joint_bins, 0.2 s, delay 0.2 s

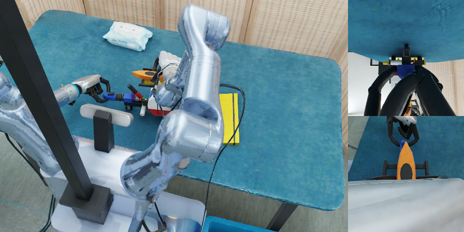R joints 103 -81 -10 -117 1 77 8, 400 -2 204, -7 72 -69, 99 12 2, 27, tips -7 98 113, -25 119 141, -25 80 84, -39 82 69, -57 80 62. L joints -25 -91 -17 -100 43 58 30, 374 171 66, 12 -86 -50, 99 14 0, 27, tips 26 93 114, 56 115 139, 46 80 85, 53 84 62, 67 80 48. Camera -353 -277 1058, 57 15 -80, 27 -96 1

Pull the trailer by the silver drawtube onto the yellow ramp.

124 129 124 127 120 130 130 0 128 128 128 128 128 128 128 128 128 128 128 128 128 128 128 128 128 128 128 128 128 128 0 128 128 128 128 128 128 128 128 128 128 128 128 128 128 128
